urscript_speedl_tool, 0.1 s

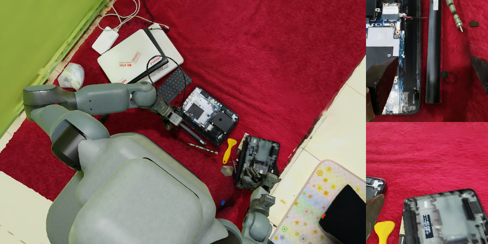R 352 1177 -124, 29 60 74, 93 2 -37, 101. L -9 1273 36, 49 79 -36, -59 0 -81, 70. Camera 1384, 0 100 4, 100 0 0

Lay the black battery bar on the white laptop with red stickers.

speedl(in_tool([0.000, 0.000, 0.000, 0.00, 0.00, 0.00]), a=5) # right
rq_move(0) # right
speedl(in_tool([0.011, 0.014, 0.024, -0.05, 0.05, 0.02]), a=5) # left
rq_move(79) # left
